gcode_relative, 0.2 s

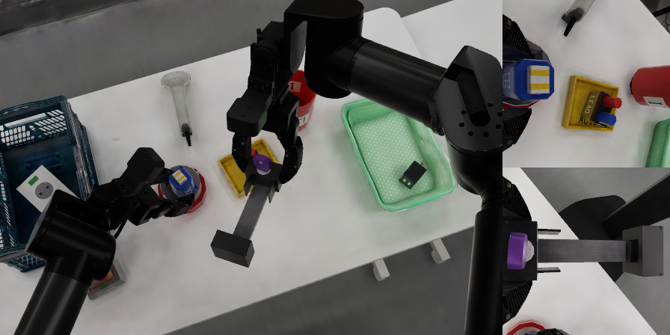R 443 -162 261, -45 20 -87, 64 75 -15, 61. L 533 -6 81, 24 -62 -75, -93 -36 0, 58. Camera 129 -21 1166, 34 -12 -93, -34 -94 0

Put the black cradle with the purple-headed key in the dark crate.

T1 G91 G1 X0.0 Y0.0 Z0.0 A0.0 B0.0 C0.0 S20.4
T2 G91 G1 X-6.4 Y15.6 Z20.2 A0.0 B0.0 C0.0 S61.0
